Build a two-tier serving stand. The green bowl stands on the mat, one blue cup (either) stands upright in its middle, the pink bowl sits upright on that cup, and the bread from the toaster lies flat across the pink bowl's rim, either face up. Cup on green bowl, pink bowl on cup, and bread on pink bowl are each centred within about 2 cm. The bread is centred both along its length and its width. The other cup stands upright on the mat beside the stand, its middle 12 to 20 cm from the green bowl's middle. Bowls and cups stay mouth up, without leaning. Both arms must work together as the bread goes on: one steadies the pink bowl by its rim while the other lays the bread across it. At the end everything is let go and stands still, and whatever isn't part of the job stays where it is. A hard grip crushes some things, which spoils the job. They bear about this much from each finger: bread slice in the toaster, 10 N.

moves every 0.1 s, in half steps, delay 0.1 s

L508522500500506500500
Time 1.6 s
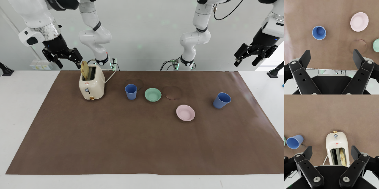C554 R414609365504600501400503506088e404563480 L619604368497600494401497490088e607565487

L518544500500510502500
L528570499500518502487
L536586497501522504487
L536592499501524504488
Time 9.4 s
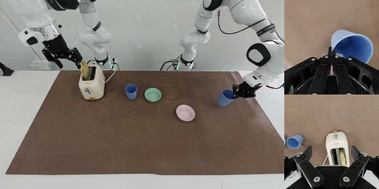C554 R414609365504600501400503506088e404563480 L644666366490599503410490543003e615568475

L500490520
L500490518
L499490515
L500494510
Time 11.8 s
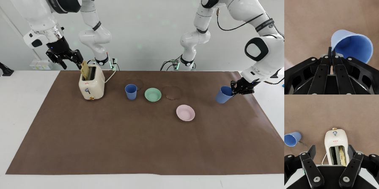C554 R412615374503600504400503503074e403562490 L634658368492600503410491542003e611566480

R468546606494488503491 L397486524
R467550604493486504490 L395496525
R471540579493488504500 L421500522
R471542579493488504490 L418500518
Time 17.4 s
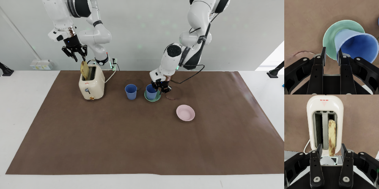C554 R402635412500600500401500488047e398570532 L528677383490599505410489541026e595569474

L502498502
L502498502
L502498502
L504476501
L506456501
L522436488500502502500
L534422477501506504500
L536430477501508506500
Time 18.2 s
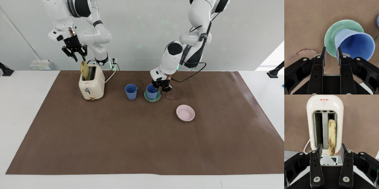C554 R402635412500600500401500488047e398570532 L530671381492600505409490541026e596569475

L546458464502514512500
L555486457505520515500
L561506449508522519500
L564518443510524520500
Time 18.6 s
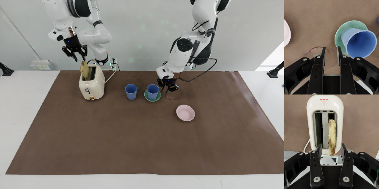C554 R402635412500600500401500488047e398570532 L539666375490599506412488546026e597569474

L559526436512524520500
L550530433512526520500
L545530430512526522500
L545530428512526522500
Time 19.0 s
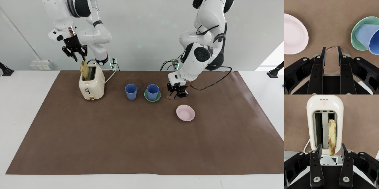C554 R402635412500600500401500488047e398570532 L551669367486598512418482555026e600571468

L545528428512524522500
L549526425511524522505
L548526423511524522505
L549526425511524522505
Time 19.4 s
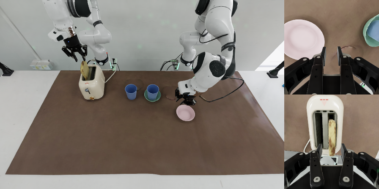C554 R402635412500600500401500488047e398570532 L562673358482596520426473562032e604577456

L550526423512524522500
L552528421512524522500
L554528420510524520500
L536522436505518517500
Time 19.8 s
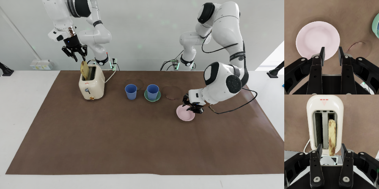C554 R402635412500600500401500488047e398570532 L570675350478594527434465566032e607584447

L535522440505518515500
L532518447505518513500
L533514449504518511500
L531514449502516512500
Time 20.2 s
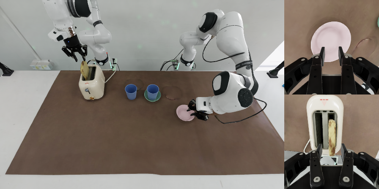C554 R402635412500600500401500488047e398570532 L576678345476592532439460568032e609592439

L528516454502514512500
L519514462500510512500
L518514466500510510500
L517512470500510510500
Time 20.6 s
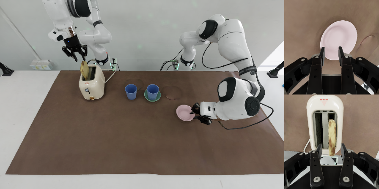C554 R402635412500600500401500488047e398570532 L579679341476590535442457569032e610599434

L519510472500510508500
L519510472498510511500
L517512470498510511500
L515512473498510509500
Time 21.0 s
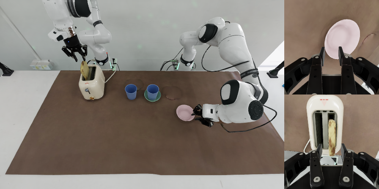C554 R402635412500600500401500488047e398570532 L581679339475590537444456570032e610603431

L512510477498508509500
L508510480498508509500
L505508483497508507500
L503508485497506507500
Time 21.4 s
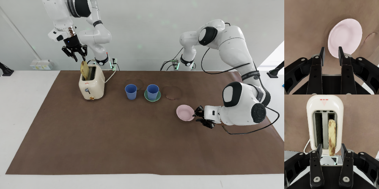C554 R402635412500600500401500488047e398570532 L582680338475589538445455570032e611606429

L503508485497506507500
L504508487497506507500
L502508489497506507500
L502506491499504504500
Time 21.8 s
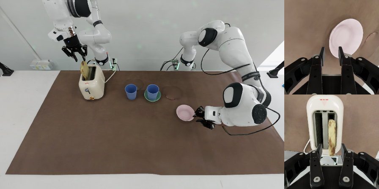C554 R402635412500600500401500488047e398570532 L582680337475589537447455572032e611607429

L501502496
hold
L498496500
L498496502
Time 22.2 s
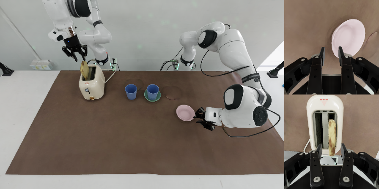C554 R402635412500600500401500488047e398570532 L582681336474589537448455573032e611609428

L498496502
hold
hold
hold
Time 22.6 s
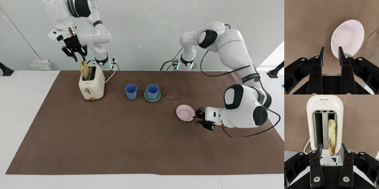C554 R402635412500600500401500488047e398570532 L582681336474589537449454573032e611609428

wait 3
R500518498 L496518509
R500536498 L491534514
R499552496 L486548521
R499566494 L484556523
R499562494 L487548525
R497556496 L490536524
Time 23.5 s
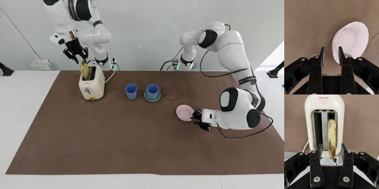C554 R402642412500600501401500488047e398570531 L579690338474588538449453572032e611608428

R498538498 L498516521
R497524496 L501502516
R497514496 L504494511
R497510496 L504494509
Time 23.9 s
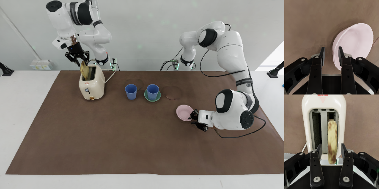C554 R402645412500600502401500488047e398569531 L579691339474588539449453572032e611607429

R497510496 L504496507
R497510496 L502498510
R498510498496498501467 L500502512500500500469
R496506501498498500467 L498504511500500502469
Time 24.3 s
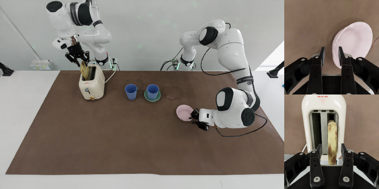C554 R402646412500600500401500488045e398569531 L580690339474589537448455573031e611605430

R496502503498498500469 L497506505500500502470
R496498503498498500485 L496504501500500502485
R496496503 L498502498
R496496503 L497502496
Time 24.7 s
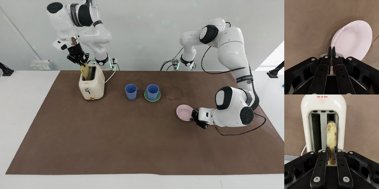C554 R402646411500600500401500488014e398569531 L580690340475589537448455573003e611603431

R499496504 L497502496
R499496504 L497502496
R499498504 L497504496
R501498504 L499504496
L499504496
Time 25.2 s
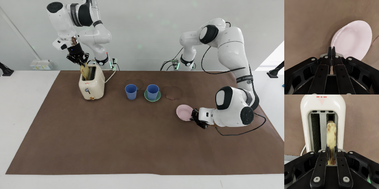C554 R401646412500600500401500488014e398570531 L580690340474589537448455573003e612603431

R500484502 L499484496
R500468502 L499464496
R500440500 L499426496
R500414502 L500390498
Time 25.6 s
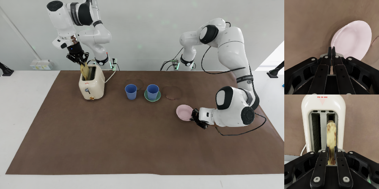C554 R401642412500600498401500487014e398570533 L580687340473589537448454573003e611603431

R500398500 L500364502
R502394500 L498356502
R506412497 L496376503
R507430496506500501500 L494402503
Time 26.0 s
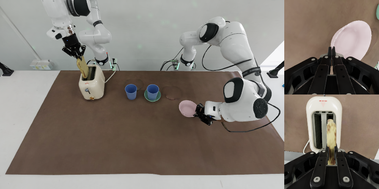C554 R400630412500600497401500487014e398571533 L580671340473589536450455574003e611601432

R509456496506500501500 L492442502504496497497
R511476496508500500500 L492468502504494497497
R511488494508500500500 L492484502504494497497
R511494494508500500500 L494490503506494497497
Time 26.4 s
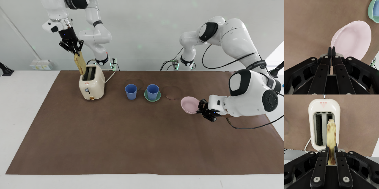C554 R400625413500600497401500488014e398571533 L580665340474590536451456575003e610600433

R513494493508500500500 L494490503506494497497
R513494493508500500500 L494490503506494497497
R510494490506500501500 L494492499504494497497
R510498488 L495496497
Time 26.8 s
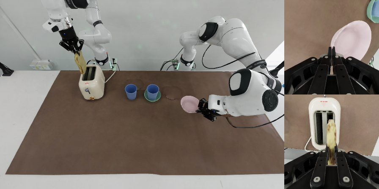C554 R400625413499600498401499487014e398570533 L580663340474589537449455573003e610601432

R508500488 L497500496
R507502493 L501502496
R506500497 L504502497
R504500501
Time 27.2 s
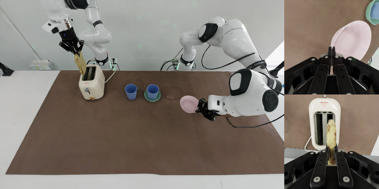C554 R401625411499600500401499487014e398569530 L579663340473589537448454572003e610602432

R505498505
R505498505
R505498505
R503500506
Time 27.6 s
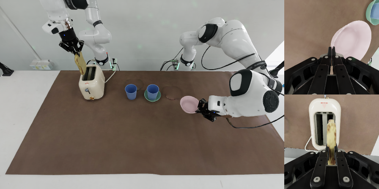C554 R401625411499600501401499487014e398569529 L579663340473589537448454572003e610602431

R501500506
R501500506
R501500506
R499500506
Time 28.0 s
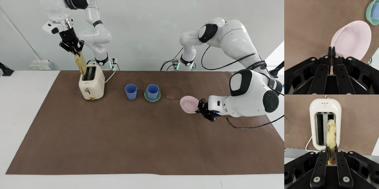C554 R401625411499600500401499488014e398569529 L579663340473589537448454572003e610602431

R499500506
R499500506
R499502504
R499504504
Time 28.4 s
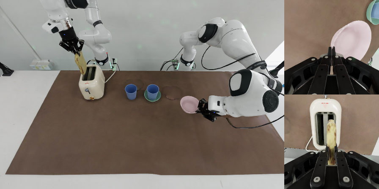C554 R401624412499600500401499488014e398569530 L579663340474589537448455572003e610602431

R500506502
R500506500
hold
hold
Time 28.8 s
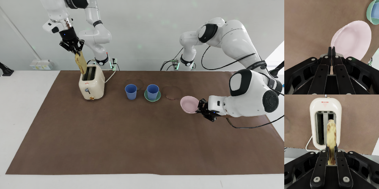C554 R401625412500600500401500487014e398569530 L579663340474589537448455572003e610602431

hold
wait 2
R520492490500496490500 L482498514
R542484484502494479500 L465496527
R559480476504490471500 L441496542
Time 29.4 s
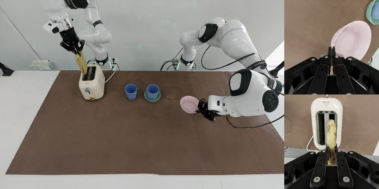C554 R404625412504600500401504487014e397569530 L578663341474589538448454572003e609601433

R563476469506486466500 L424494551
R558478464506484468500 L423496554
R557484460508484470500 L420494559
R557490456511484471500 L420496560
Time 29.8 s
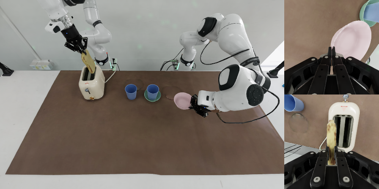C554 R414622411522598500404521483014e394569528 L568662347476589538449455574003e607594437

R559494456513482471500 L418496561499496504497
R560500454513482471500 L416496561499494504497
R560504454515482471500 L414496562499494504497
R558506454513482471500 L414496560499494504497
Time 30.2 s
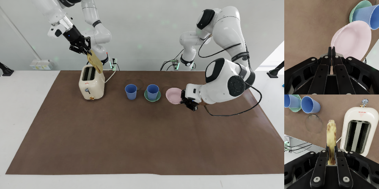C554 R424621408537593506410538480014e393567522 L556661356477590538450456574003e604587443

R559512456513482471500 L416496559499494504497
R561516456513482471500 L415496557499494506497
R561518456513482471500 L415494555499492506497
R564524453512482469500 L415494555499492506497
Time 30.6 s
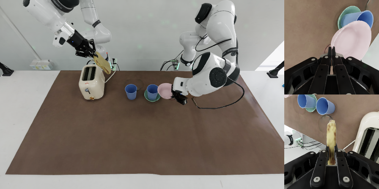C554 R434623405552585513418553477014e393564514 L543660364477589538450455574003e601583449

R570530450514480467500 L415492555499492504497
R558530452513482471500 L429494544499494504497
R564534451512482469500 L440496536499494504497
R570536450514480467500 L449498528499492506497
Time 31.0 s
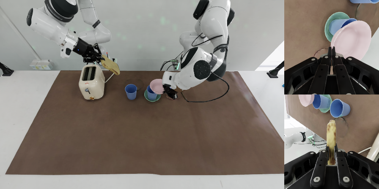C554 R444626401564574521430568476014e394563505 L533659372478590538450456575003e599580453

R557530456513482473500 L463500518499492506497
R561534456515480471500 L468504514499492506497
R566536454514480467500 L470508512499492506497
R555532459513482471500 L473506509499492506497
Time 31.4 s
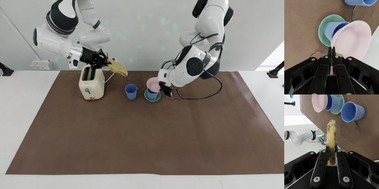C554 R455630398574560529444580477014e397562494 L529660375478590538450456575003e598579454

R560538454513482471500 L479510506499492506497
R566540452516480468500 L482510503501492506497
R557534456513482473500 L486508501501492506497
R560542454515482471500 L485508499500492508497
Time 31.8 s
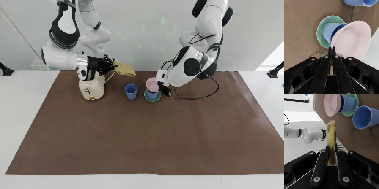C554 R464633395581546538458589481014e402563481 L528662376478590538450456575003e597579455

R568544452516482466500 L485508497500492508497
R557538458513482471500 L487506496500492508497
R563544455515482471500 L489506496499492506497
R570548454516480468500 L489506494499494506497
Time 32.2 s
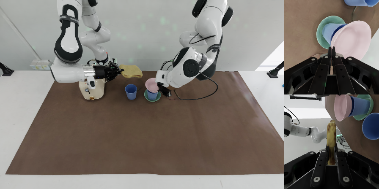C554 R473637391584530545473595487014e408567468 L527664377478590538449456574003e597579455

R559540460513482471500 L489506494499494506497
R563548459514482469500 L489506494499494506497
R567550456518482466500 L489510494499494506497
R553542461514484469500 L489508494499494506497
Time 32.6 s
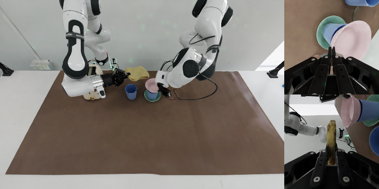C554 R485641387584512552488599495014e415575454 L527665377478590538449456574003e597579455

R553548461513484473500 L489506494499494506497
R555548461511486473500 L489506494499494506497
R558546462506490480500 L489506494499494506497
R558548464503492485500 L493506493499494506497
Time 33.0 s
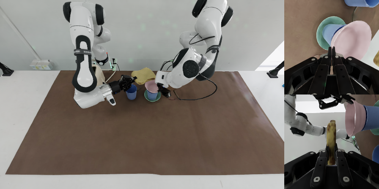C554 R495647384583502556497600501014e419582444 L526665377476589538449455573003e598579455

R537538472500492488500 L497504494
R533538473498494490500 L499502496
R531538473498496492500
R532540475498498492500
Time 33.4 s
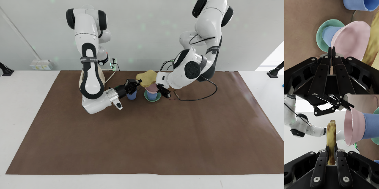C554 R500649383582500557499600502014e422586441 L526665376474589537448454572003e598578455

R530546476499498494500
R524548479499498494500
R518546478499498494500
R515540481497498494500
